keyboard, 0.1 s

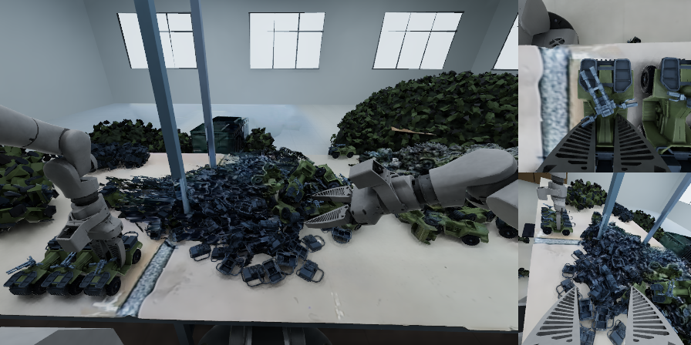R 152 353 463, -66 57 49, 40 -30 87, 85. L -455 558 459, 0 100 1, -100 0 5, 29. Base. Camera 605, 0 46 89, 100 0 0

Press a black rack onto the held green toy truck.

L> r1 w1 z31
